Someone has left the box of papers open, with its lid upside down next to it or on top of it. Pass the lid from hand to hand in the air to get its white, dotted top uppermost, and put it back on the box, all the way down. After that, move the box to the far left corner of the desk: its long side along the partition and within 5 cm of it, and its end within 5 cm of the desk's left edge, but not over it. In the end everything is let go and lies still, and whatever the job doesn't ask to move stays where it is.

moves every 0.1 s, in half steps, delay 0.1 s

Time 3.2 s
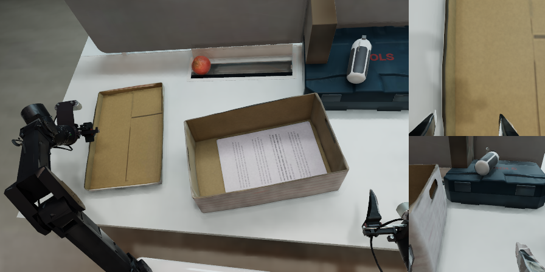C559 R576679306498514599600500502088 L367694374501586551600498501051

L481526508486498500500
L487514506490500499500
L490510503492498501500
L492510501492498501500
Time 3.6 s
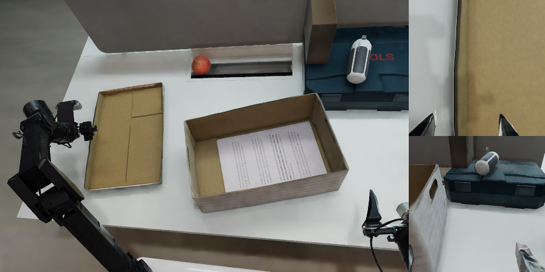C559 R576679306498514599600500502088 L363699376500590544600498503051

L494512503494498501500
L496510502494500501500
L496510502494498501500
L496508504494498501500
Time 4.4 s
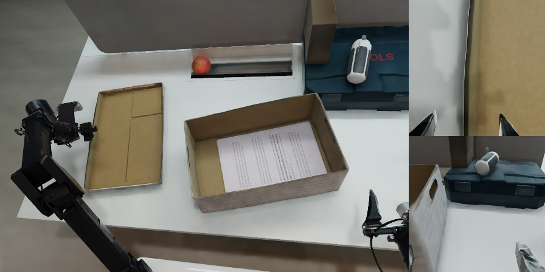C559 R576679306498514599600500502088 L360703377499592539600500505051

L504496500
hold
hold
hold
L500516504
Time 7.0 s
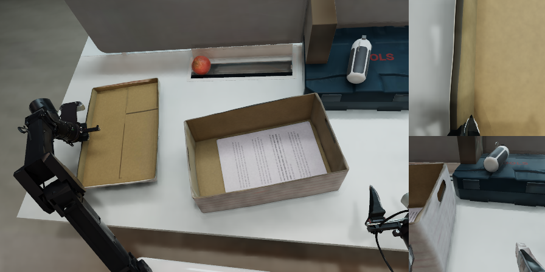C559 R575675308490521597599505509088 L361705378498593537600500506003

R489466509495488507500 L536408496511498487498
R491480505496492504500 L528432503511500491498
R492478505494492505500 L534438498511498491498
R491472507491490507500 L543434491511496487498
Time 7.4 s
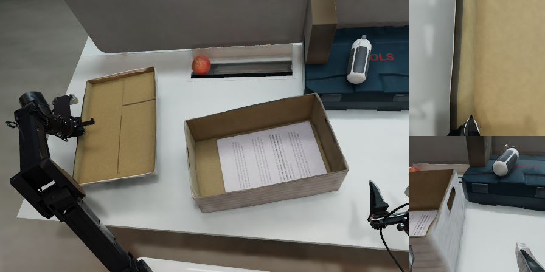C559 R574671309484524596599509514088 L364693376501592539600496508003

R487462510491486507500 L553416488512496485498
R490478503494490505500 L540438498511498489498
R487470506493488507500 L557438490512498485498
R481454510489484509500 L576424479514494478498
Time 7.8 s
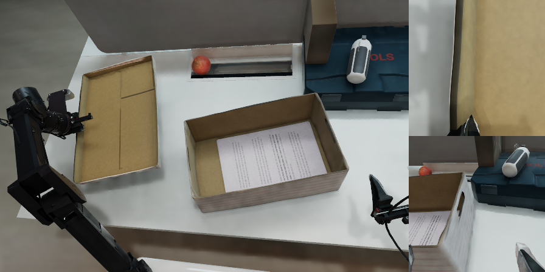C559 R572665311477528593597514520088 L370684373504591542599490511003

R473438513489482509500 L598408473519492476498
R471440511487482512500 L608412474521492473498
R475450509487484510500 L598436477517492476498
R475458507489486507500 L585448482516492478498
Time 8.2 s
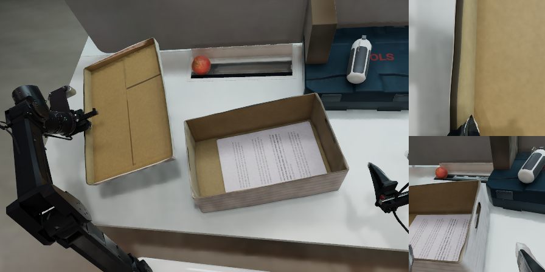C559 R569654314467533588594521528088 L386671367512586549596478516003

R476462505491486507500 L577454483516494482498
R484476502494490505500 L552464494513498487498
R484476500494490505500 L554466494515498486498
R480468502493490507500 L567468486514496484498
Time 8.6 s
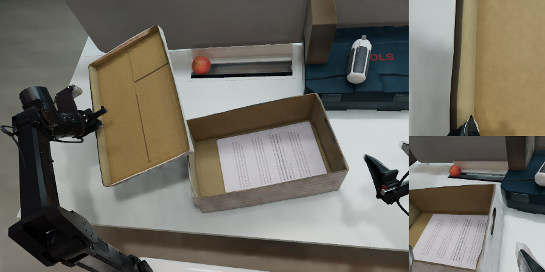C559 R565647316459536584591525533088 L397666363516583554593470520003

R476458505495488507500 L580458481516496484498
R484474502494492505500 L556464494515498488498
R484476502494492505500 L553472492513498487498
R478468502492490505500 L565474487512496485498
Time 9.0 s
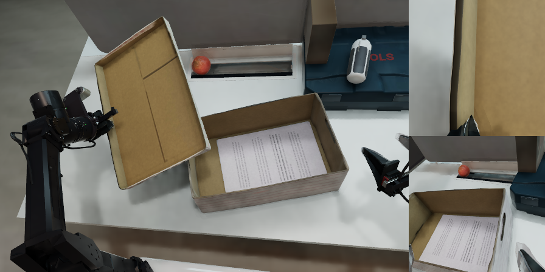C559 R563641317454537581589528537088 L407662359519579558591463521003

R474458503495488507500 L580466481514496484498
R484474500496492504500 L553470492513498488498
R484478500494492505500 L547474493511496489498
R478468502492492505500 L561478485513494487498
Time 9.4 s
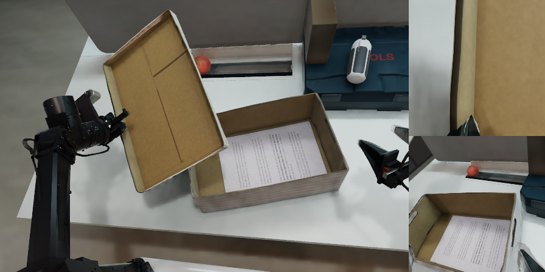C559 R560635318450538577586532540088 L418660355522576562587457522003

R474460503495490507500 L578472479514496484498
R484476500496492504500 L551474492513498488498
R482478500494492505500 L547478493511496491498
R476468501492490505500 L561480485513494488498
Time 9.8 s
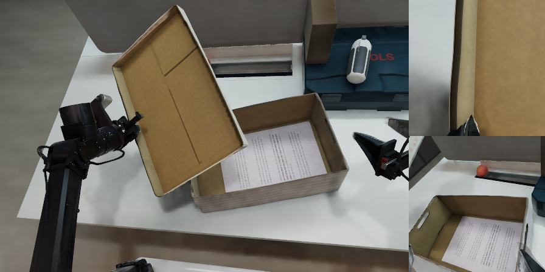C559 R556629320445539574583535544088 L429658351524572565584451523003

R474460501494490505500 L578476477514494484498
R482476498496492504500 L549476490513496488498
R482478498494492505500 L545480491511494489498
R476470501494490505500 L559482485513494487498
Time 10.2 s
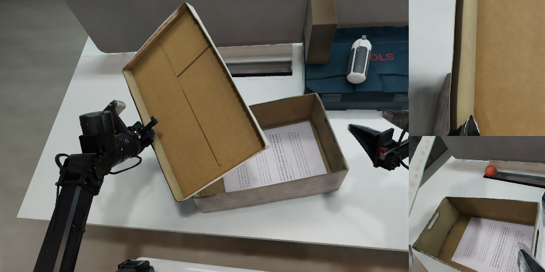C559 R553623321441540570580537547088 L439658347526569568581446524003

R472462503494488505500 L576480477514496484498
R482478498494492505500 L547478491513496488498
R480480498494492505500 L545480491513492487498
R474470499494490505500 L559482483515492486498
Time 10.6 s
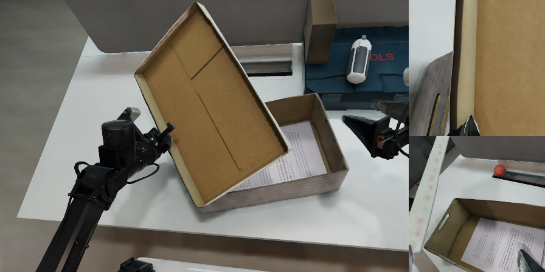C559 R549618322437540566577540550088 L450658343528565571577441524003

R470462501494488505500 L574482476514494482498
R480478498494492503500 L545478491512494485498
R478482498494492503500 L541482491512490485498
R474476499494490503500 L556484482514490484498
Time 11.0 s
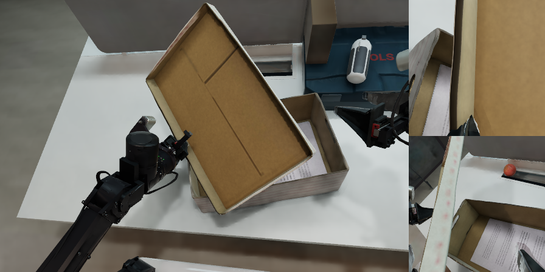C559 R544612323433541561574543552088 L460658338529561574573436523003

R470468501494488505500 L572486474516492480498
R480482498496492502500 L543482487512492485498
R480486498496492502500 L541482487514490482498
R476482499496490502500 L554488478516488480498
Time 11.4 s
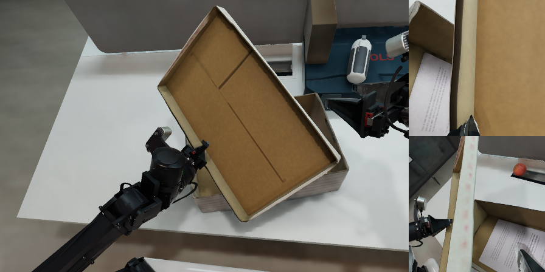C559 R540608325429541557570545555088 L471659333530555578569431522003

R472478501494490503500 L565492471514490478498
R479488496494492503500 L539486486510490481498
R481494496496492502500 L531486488512490481498
R480492498496492502500 L532490484514490480498
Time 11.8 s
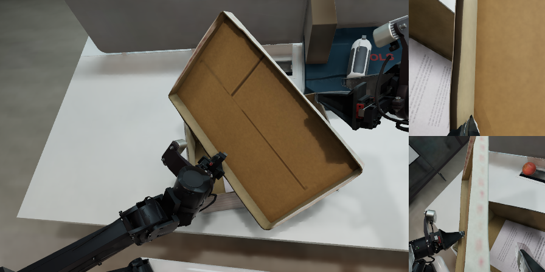C559 R536604326426542553567546558088 L480661328531549581563426521003

R480492498496492502500 L536494480512492483498
R483494496496494500500 L526490485510490483498
R487496495498494500500 L519486490508492483498
R490498497 L513488492508492485498
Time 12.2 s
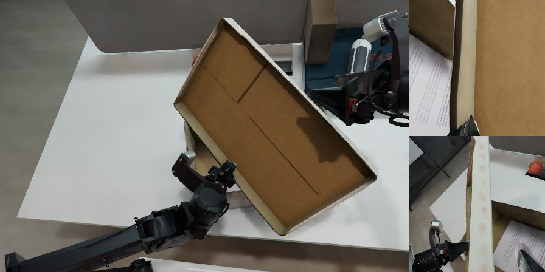C559 R533603326424542550565547560088 L485663324531544585558421519003

R490500497498494500500 L511488493509494487498
R490500497 L511490493507494487498
R490500497 L509490493507494487498
R489498495498494500500 L509490493507494487498
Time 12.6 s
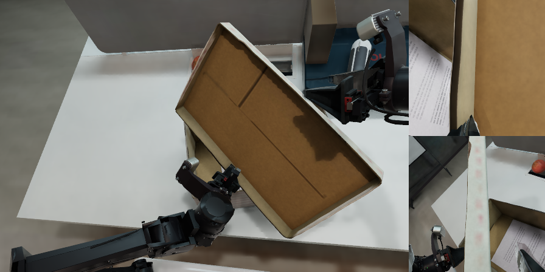C559 R531603327423542548564548561088 L488664322531540586555418519003

R492498497 L509490493507494487498
R493502495 L508488497505494489498
R495500494 L502486500505496491498
R497498494 L500484502505496491498
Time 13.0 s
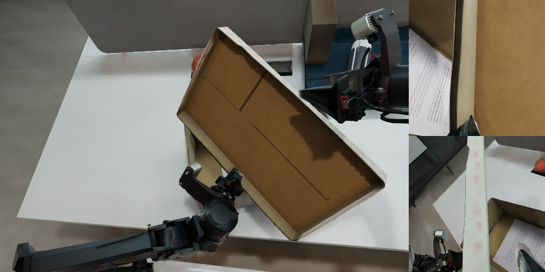C559 R530603327422543546563548561088 L489665320530538587552417518003

R499498494 L500484502503498492498
R500500496 L500484502503498492498
R500500496 L500484502503498494498
R497500494 L502488502504498496498
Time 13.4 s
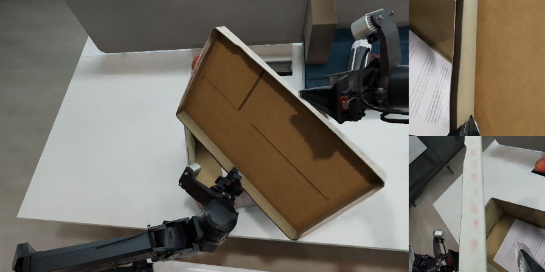C559 R530603327422543546563548561088 L489664320530537588551416518003

R498500496 L500492500
L500494500
hold
hold
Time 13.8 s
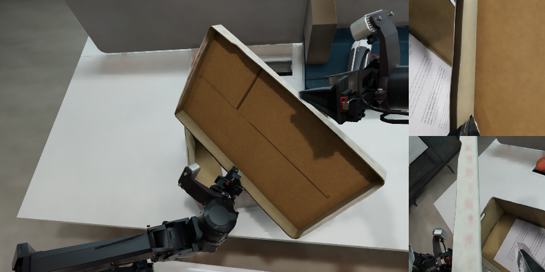C559 R530603327422543546562548561088 L489663320530536588550415517003

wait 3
R483512506502500502482
R467526514504500502482
R464526522508502501491
R469522526508504501500
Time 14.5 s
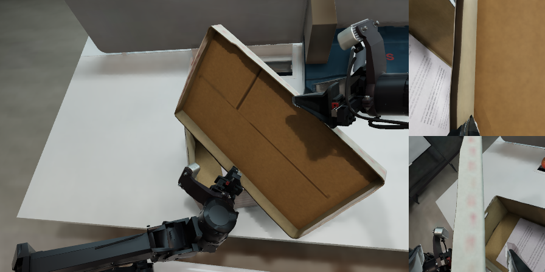C559 R525607327421542544561548563071 L489663320530535588550415517003

R476512521508504501500
R484508516506504501500
R493502511504504502460
R499498508502504500460
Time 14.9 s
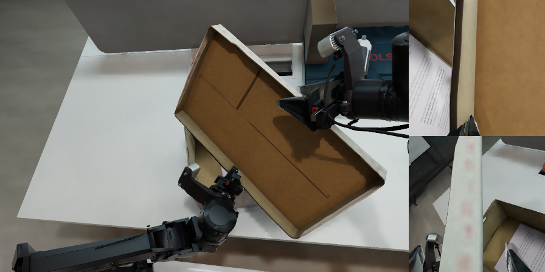C559 R520611329421541545561547564063 L489663320530535588550415517003

R503496508502504500460
R503496506502502500464
R503498506500502500469
R502498504500502500469
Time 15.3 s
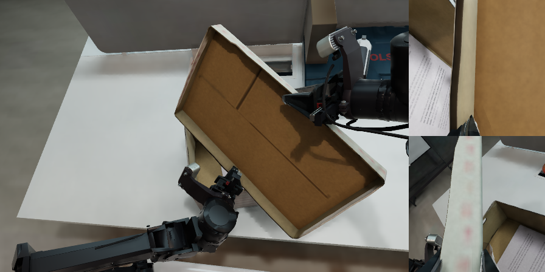C559 R520611329421540546561546564032 L489663320530535589549415517003

R500498504500502500469
L500500500500500500538
R502500504 L500502500500500500538
L500504500498502502527
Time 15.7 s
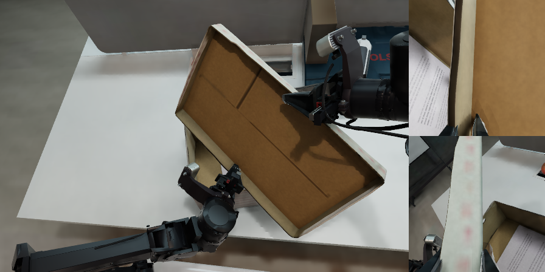C559 R520611330421541546562546564032 L489662320530534589548414517023

R498496498 L500508498498502502507
R498496498 L502508498
L500508498
L500506500
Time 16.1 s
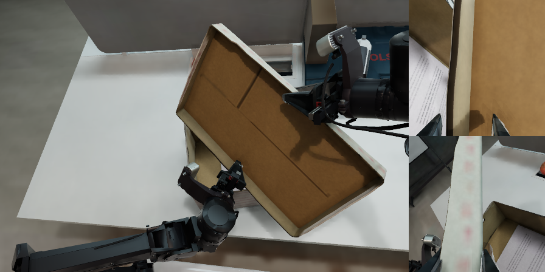C559 R520611330422541547562546564032 L489662320530534589548414517040

L494500487
L491492471
L483484460
L479480456
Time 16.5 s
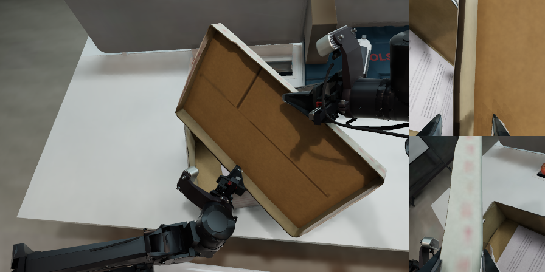C559 R520611330421541546562546564032 L488662316532536588549414517040

R517492490508498497490 L475478459500496502500
R534486480513498494490 L473478461
R551478466521496490490 L466482498495498511500
R558476459525492487490 L459488533494500519500
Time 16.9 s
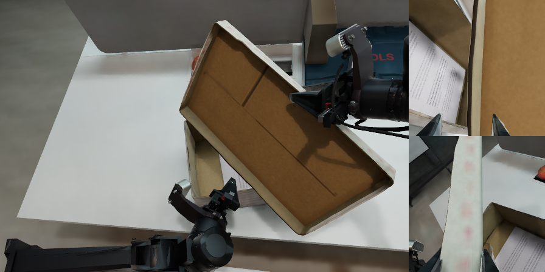C559 R524608328422539548562541567032 L485658309532537587550415517040

R541486469519494490490 L473494531494502515500
R539484467523492489490 L471494527496508517507
R548480464528492485490 L458490535494508521507
R535488472521494488490 L469490526498506516500
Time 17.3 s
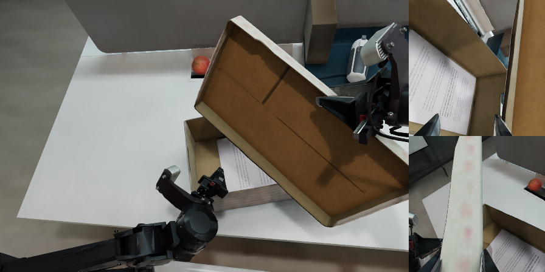C559 R534604322422536551562526574032 L477656316528543586557421521044

R527490473525492487490 L468492522498508516500
R531492472528490485490 L455490527496510519500
R529492471534490482490 L443482531498510520507
R521494471536490482490 L443482529498512522507
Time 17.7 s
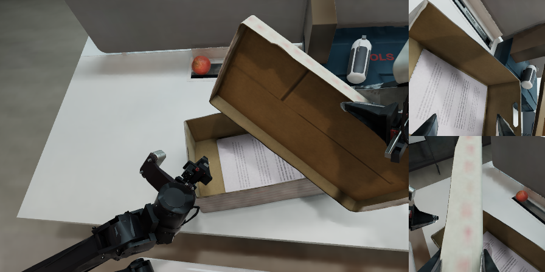C559 R540600317423533555560507580032 L469654321526548584565427521048

R510500479538490482490 L442484525498512522507
R505502487540490481490 L442482523500512520500
R497508492540490481490 L440482519500512520505
R493512495540490481490 L440482519502512522500
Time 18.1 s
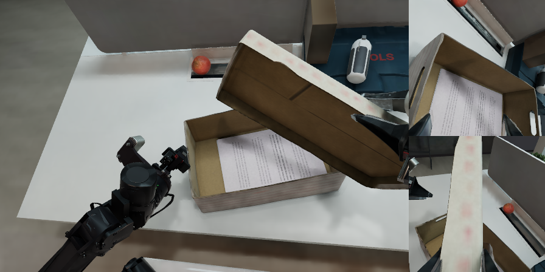C559 R542600313423528557555482582032 L456650327523552582574436519057

R486518500540492481490 L441482515502512522505
R480522504542492481490 L441482513502512522500
R477530511542494481490 L441480511504512522505
R473534513542496481490 L439480511504512522500
